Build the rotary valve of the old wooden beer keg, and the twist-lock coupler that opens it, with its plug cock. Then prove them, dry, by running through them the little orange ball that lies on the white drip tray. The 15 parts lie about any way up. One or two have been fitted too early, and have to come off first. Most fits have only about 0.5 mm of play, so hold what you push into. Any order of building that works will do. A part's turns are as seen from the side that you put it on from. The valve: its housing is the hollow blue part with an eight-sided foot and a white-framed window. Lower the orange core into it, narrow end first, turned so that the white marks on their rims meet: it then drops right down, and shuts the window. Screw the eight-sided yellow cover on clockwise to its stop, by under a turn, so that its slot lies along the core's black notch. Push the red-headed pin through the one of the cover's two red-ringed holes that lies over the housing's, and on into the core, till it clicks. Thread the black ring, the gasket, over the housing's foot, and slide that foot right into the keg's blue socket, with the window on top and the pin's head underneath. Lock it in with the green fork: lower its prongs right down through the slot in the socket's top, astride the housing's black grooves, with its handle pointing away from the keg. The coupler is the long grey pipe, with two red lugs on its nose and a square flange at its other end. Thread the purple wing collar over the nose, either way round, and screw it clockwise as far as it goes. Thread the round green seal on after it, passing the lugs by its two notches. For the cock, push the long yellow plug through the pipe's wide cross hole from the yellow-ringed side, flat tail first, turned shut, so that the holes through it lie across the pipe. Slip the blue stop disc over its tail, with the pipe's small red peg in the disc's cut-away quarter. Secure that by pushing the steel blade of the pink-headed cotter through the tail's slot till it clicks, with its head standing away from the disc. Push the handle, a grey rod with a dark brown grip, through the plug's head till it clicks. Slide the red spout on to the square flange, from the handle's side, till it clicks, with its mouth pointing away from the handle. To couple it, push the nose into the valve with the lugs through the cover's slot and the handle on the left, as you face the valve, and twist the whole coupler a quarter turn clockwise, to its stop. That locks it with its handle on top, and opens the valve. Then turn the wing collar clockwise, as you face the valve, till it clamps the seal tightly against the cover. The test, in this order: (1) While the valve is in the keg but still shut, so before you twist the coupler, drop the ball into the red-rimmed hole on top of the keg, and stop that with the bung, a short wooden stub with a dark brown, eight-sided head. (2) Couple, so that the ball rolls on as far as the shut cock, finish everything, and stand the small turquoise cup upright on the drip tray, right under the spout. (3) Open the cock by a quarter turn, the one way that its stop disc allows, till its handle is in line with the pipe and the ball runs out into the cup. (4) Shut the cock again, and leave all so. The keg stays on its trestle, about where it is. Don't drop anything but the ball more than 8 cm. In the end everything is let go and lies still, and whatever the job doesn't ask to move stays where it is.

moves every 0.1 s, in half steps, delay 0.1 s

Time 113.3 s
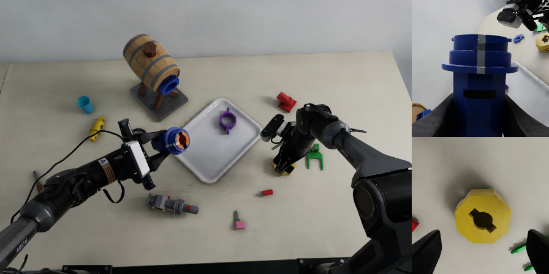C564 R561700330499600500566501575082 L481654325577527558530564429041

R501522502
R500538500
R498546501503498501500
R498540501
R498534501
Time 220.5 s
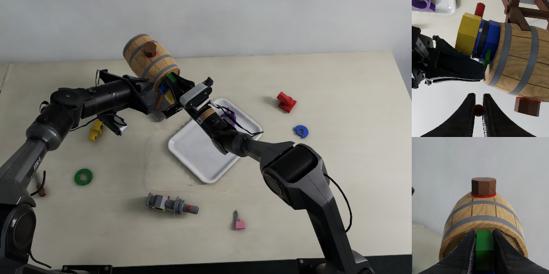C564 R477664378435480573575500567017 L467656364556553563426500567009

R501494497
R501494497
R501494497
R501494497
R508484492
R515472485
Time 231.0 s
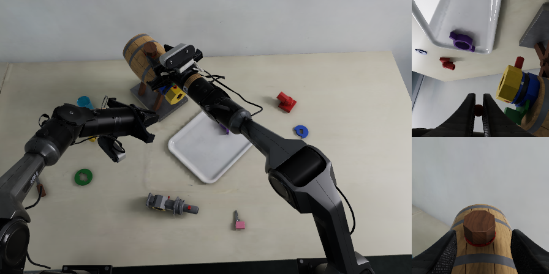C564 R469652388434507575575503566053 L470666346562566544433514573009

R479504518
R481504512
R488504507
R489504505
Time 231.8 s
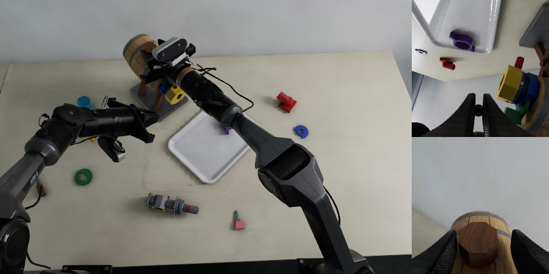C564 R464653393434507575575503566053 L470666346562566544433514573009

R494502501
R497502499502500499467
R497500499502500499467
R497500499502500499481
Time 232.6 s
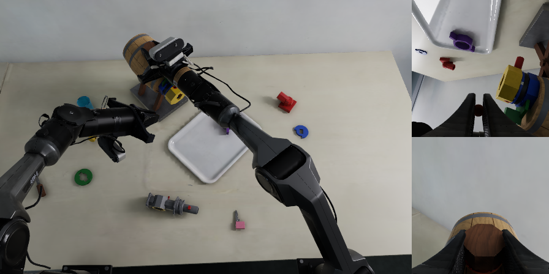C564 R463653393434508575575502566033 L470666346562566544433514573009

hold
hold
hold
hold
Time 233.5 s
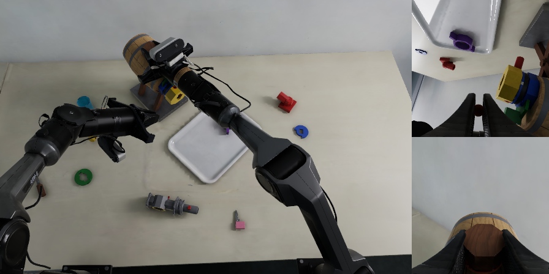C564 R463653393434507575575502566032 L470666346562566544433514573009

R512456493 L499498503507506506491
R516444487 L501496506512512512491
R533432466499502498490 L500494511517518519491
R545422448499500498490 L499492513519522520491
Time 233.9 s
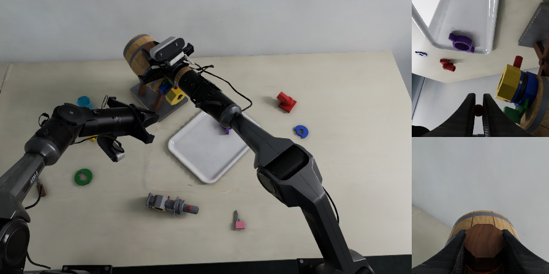C564 R464653392434510574575503566032 L469666346561566544435510575009

R549416442500500500490 L501494513519522520491
R551424437501498502490 L501498513518522521491
R551448432 L502502514517522523491
R545470433 L502504514516522521491
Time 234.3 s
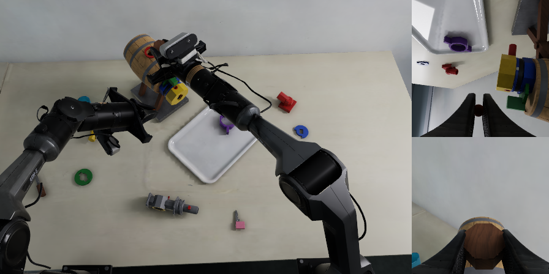C564 R473642383434512574575503566033 L469663348558568544444494582009

R537478440500496500490 L500502515519524524491
R532480449 L499502518521528528491
R530482454503496503490 L499500522524530531491
R530484454506498504490 L499500522524532531491
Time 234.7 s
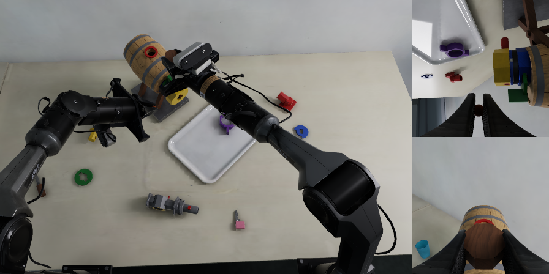C564 R480641374433514573574503567033 L468662351555571545457478587009

R531488456507498506490 L500500524523530534491
R533488460507500506490 L500500524523530534491
R543488453509502505490 L498500525523530534491
R553490447511504506490 L498500525522530532491
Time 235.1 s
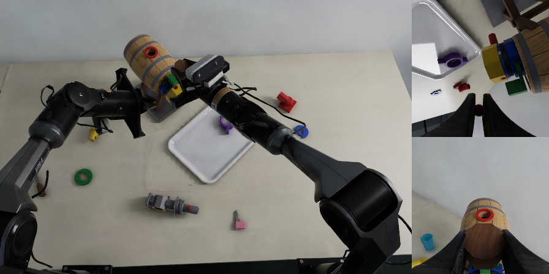C564 R485642368433512573574503567033 L468661354551573545474463589009

R541486458509504505490 L498504520517522523491
R520484476507502506490 L500502520517522525491
R504482489506500504490 L500502524519526529491
R499482494 L499498529522528532491
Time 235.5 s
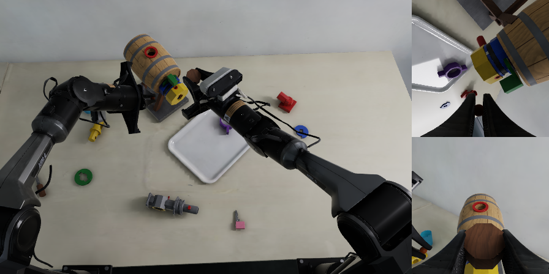C564 R493642361435509575576503565033 L467659358546576547495450586009

R498484494 L498496531523530534491
R498484494 L498498531522530536491
R498486494 L496498532522530536491
R497488497 L497498534522530536491
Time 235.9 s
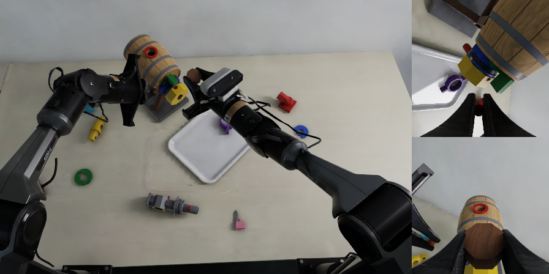C564 R493641361434508575575502566033 L467657362540577550517441579009

R497492497 L497496534523530538491
R497496497 L498496536523530538491
R497498499 L498496536523530538491
L499496538521530539491
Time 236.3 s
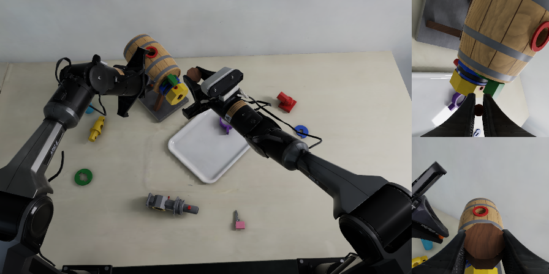C564 R493640361434507575575502566033 L466655367533578553541437566009

L499494538521528539491
L500494539521528539491
L498494540521528539491
L498492540521528539491
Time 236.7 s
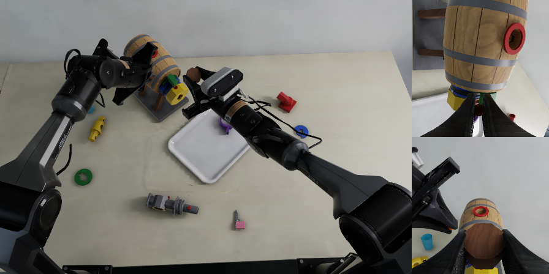C564 R493640361434507575575502566033 L466653372526578557560440554009

L499492542520528541491
L500490541520526541491
L500490541520526541491
L500490541520526541491
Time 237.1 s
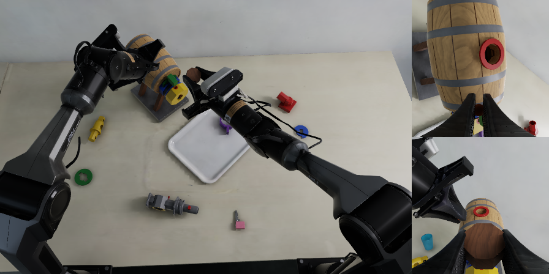C564 R493640361434507575575502566033 L465651379518576563580452536009

L499488544520526541491
L499488544519526544491
L499488544519524544491
L500486541519524544491
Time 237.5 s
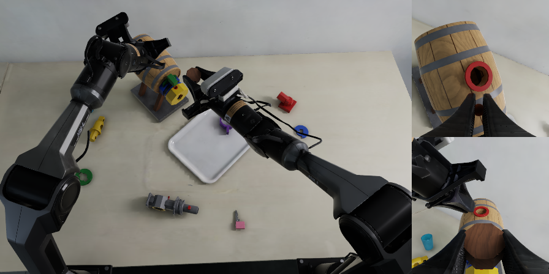C564 R493640361434507575575502566033 L465648385510572569593468520009

L500486541519522544491
L500484541519522544491
L502486540516520541491
L503490532512516532491
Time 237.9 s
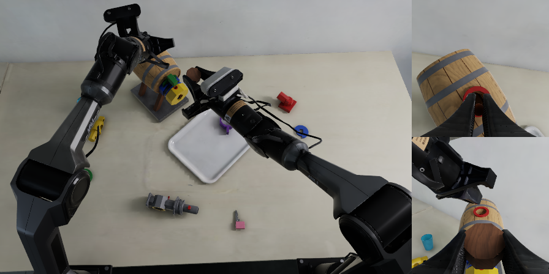C564 R493640361434507575575502566033 L464645391503567574599489506009

L504504520508510518491
L505516511504506509491
L506522508502504506491
L508524508502504504491
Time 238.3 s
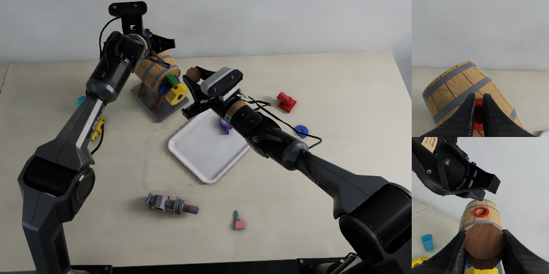C564 R493640361434507575575502566033 L464645394499565576600499501009

L508524509
L508524509
L508520509
L508514508
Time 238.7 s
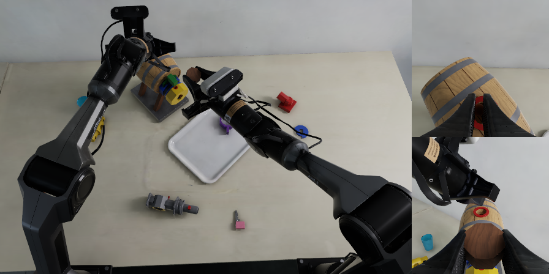C564 R493640361434507575575502566033 L464647394499565576600500501009

L508508508
L508508508
L508508508
L508508508
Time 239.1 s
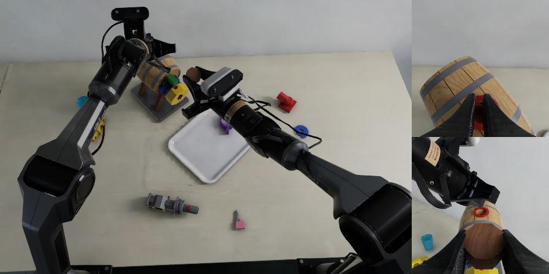C564 R493640361434507575575502566033 L464648394499565576600500501009

L507508506
L505506502
L503504501
hold
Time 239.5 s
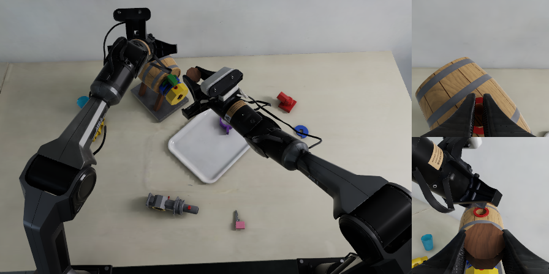C564 R493640361434507575575502566033 L465649395500564577600501500009

hold
hold
L504504498
L505510496
L505512496
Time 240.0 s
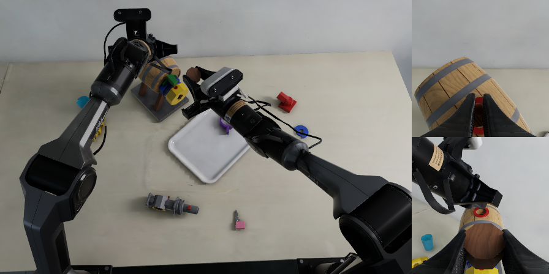C564 R493640361434507575575502566033 L465649395500564577600501500009

L505506496
L502496499
L500492500
L500492500
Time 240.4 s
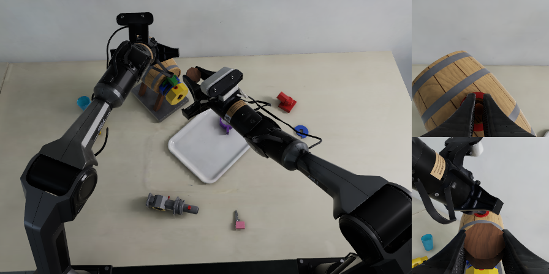C564 R493640361434507575575502566033 L466652394500565576600501500009

L500492500
L500492500
L500492500
L500492500
L500492500
L500494500
L500494500
L500494500
L500494500
L500494500
L500496500
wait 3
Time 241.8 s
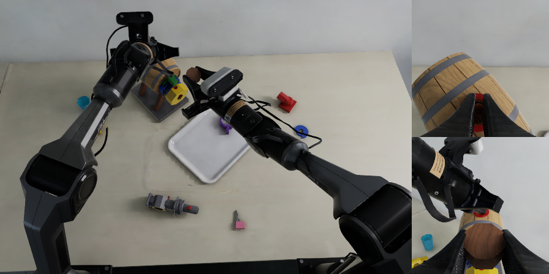C564 R493640361434507575575502566033 L466651394500564577600501500009

L499500498501500502514
L500500500501500502509
L500502500500500500505
hold
hold
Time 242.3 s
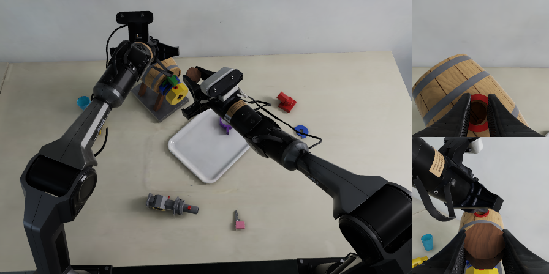C564 R493640361434507575575502566033 L466650394499564577600501500018

hold
hold
hold
hold
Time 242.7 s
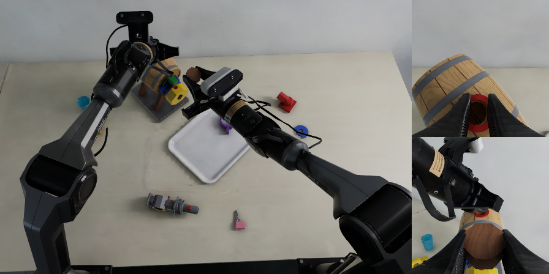C564 R493640361434507575575502566033 L466650394500564577600501500018

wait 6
L499484492
L498466486
L490458467497496499535
L483454451493492499535
L478472433489484494521
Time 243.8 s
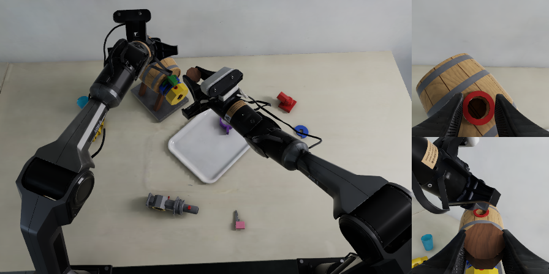C564 R493640361434507575575502566033 L465647392499564577600500501041

L474498420484478489500
L471518419482476488500
L473518418484478487500
L474514415486478487500
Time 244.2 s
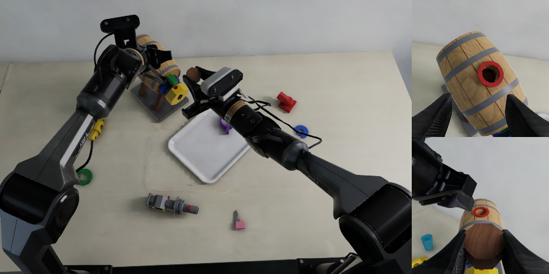C564 R493640361434507575575502566033 L461645379496570572599493512053

L477508412487478486500
L483510409488478481500
L487512410489478479500
L491512434491484484500
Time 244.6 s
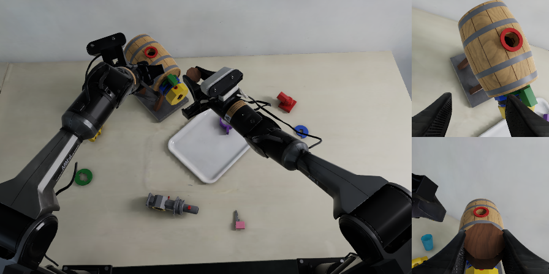C564 R493640361434507575575502566033 L458646367495574567596486523053

L496514441491486484500
L501516441489486485500
L505524430487484480500
L507530425486482478500
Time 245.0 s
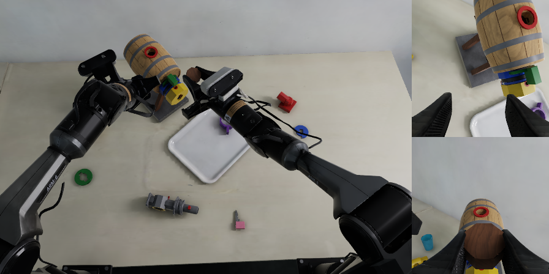C564 R493640361434507575575502566033 L458648355497578563591476534053

L510540422481480476500
L512546423480478474500
L512538442483482481500
L513542444481482482500
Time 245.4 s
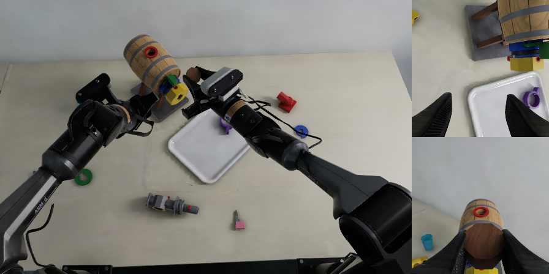C564 R493640361434507575575502566033 L459655342502583555582468546053

L517548443481480480500
L512540451482484484500
L514546452479482483500
L517550449478480484500
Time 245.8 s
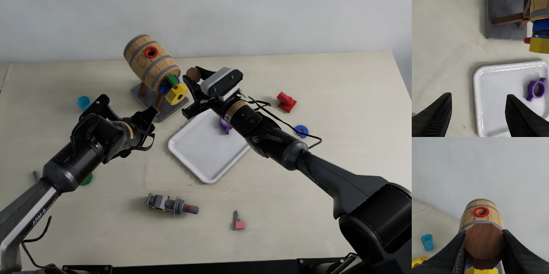C564 R493640361434507575575502566033 L461662334505588547573465558053

L515542459481484486500
R479492516497498499490 L516546456479480487500
R457486532497494499490 L517554453477478488500
R460492528497494499490 L514544461481482491500
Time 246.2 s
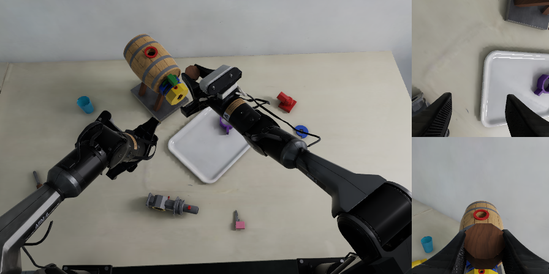C564 R492639362434506575575502566033 L463668327508592539565466568053

R457502536494496496490 L511544465480484493500
R450506546494496496490 L511546465478484494500
R441506556494496496490 L511554460476482495500
R460508539496498495490 L507542471481488497500
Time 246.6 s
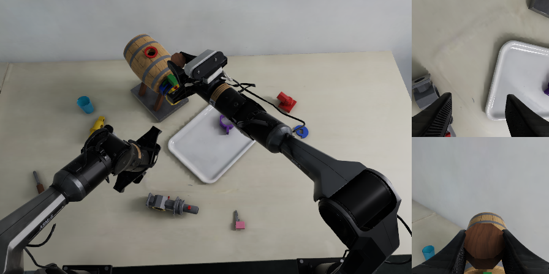C564 R482636370431506572573503569033 L465675320510595529554470579053

R464514542496500495490 L507542471482486499500
R459516551498502494490 L507546466478484499500
R451516563498502494490 L507554460476480500500
R452526564498504494490 L505558456474480500500
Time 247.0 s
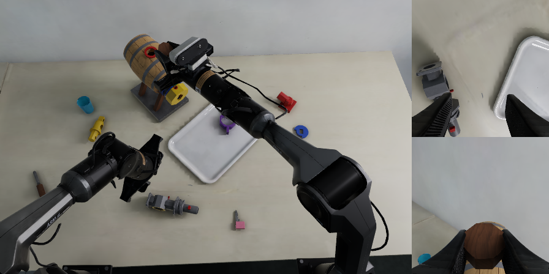C564 R476636377431506572572503569033 L467680316510597523547475585053

R457532558498506496490 L504554459475482502500
R465532550498506496490 L504546463477484501500
R473528542497506497490 L504538468479486502500
R486518528 L501528478486492502500
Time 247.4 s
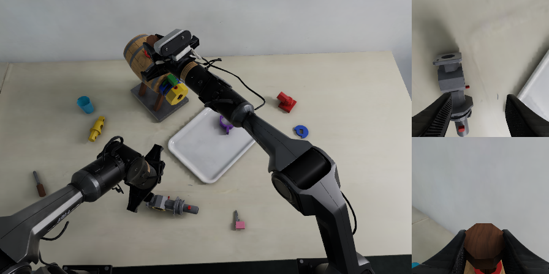C564 R467641387432507573573501568033 L468688310509599511535486592053

R495518518 L499528477486492504500
R497518512 L498530475485492505500
R497520512499504498490 L498530475485490505500
R498520510 L499528477486492504500
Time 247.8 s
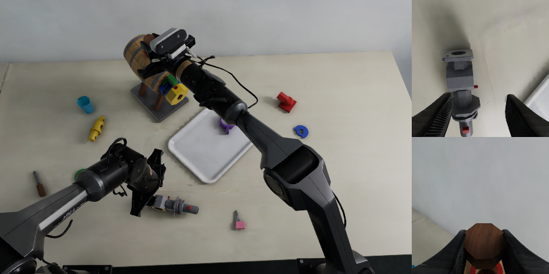C564 R465644390432507573573502568033 L468691307509599506530491595053

R498518510 L497526477486492504500
R497516508 L497524477486494504500
R497516508 L498524479487494506500
R499514507 L498524479487494506500
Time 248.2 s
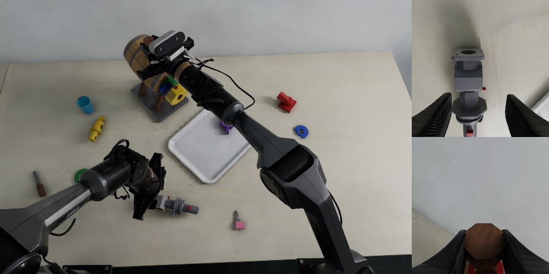C564 R464647392433507574574502567033 L468694305508600502526496597053

R501510506 L497520482489496505500
R502506504 L495514485491498504500
R503502503 L494512487493500503500
L495510489495502504500
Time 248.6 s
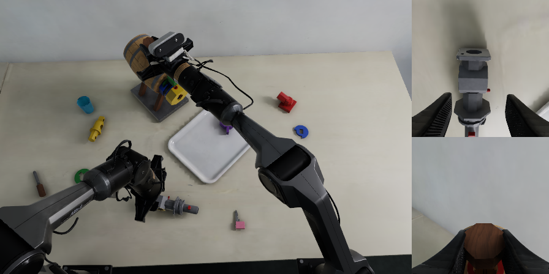C564 R463648392433507574574502567033 L469695304508600500523498597053

L495510489495502504500
L496510491495502504500
L495508493
L496506495
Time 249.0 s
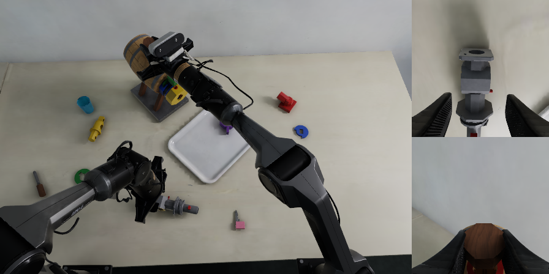C564 R463648392433508574574502567033 L469696303507600499523499597053

L497504497
hold
hold
hold
